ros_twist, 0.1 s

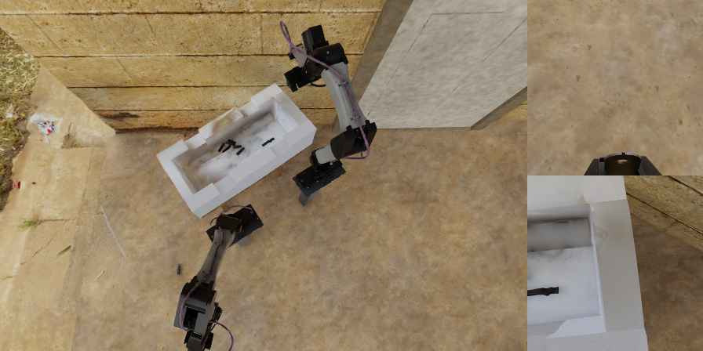R 270 -261 748, 45 -3 -89, -4 -100 1, 87. L -319 595 312, -41 65 -63, 73 65 19, 11. Camera -211 201 1585, 27 -17 -95, -54 -84 0

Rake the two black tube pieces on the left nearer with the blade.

right_twist: {linear: {x: 0.000, y: 0.000, z: 0.000}, angular: {x: 0.00, y: 0.00, z: 0.00}}
right_gripper: {position: 0.088}
left_twist: {linear: {x: -0.083, y: -0.022, z: -0.086}, angular: {x: 0.36, y: 0.04, z: 0.28}}
left_gripper: {position: 0.000}
